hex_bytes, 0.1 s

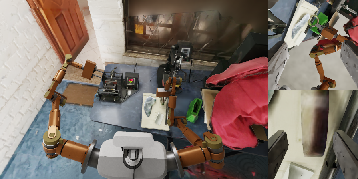R 287 1132 657, 0 100 -4, 100 0 2, 35. L -289 962 813, 91 40 -13, 42 -80 44, 42. Camera 1265, 1 83 56, 100 -1 0

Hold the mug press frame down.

7FF7F48028038087F59098008008008008008007F4
